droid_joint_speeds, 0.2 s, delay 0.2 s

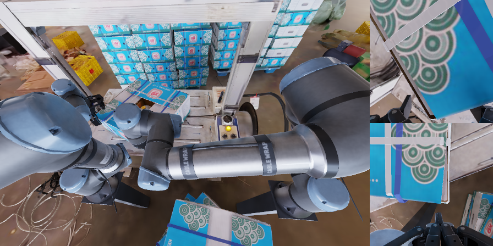R joints 2 -118 -81 -64 83 112, 151 233 178, 12 13 -98, -35 -92 -17, 0. L joints -50 -71 -142 -41 91 94, 359 606 135, 20 18 -96, -78 -56 -27, 87. Camera -115 3 757, 59 7 -80, 7 -100 -4

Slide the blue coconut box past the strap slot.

[-0.02, -0.04, -0.09, 0.13, 0.00, -0.02, 1.00, 0.01, 0.01, 0.00, 0.00, 0.00, 0.01, 0.00]
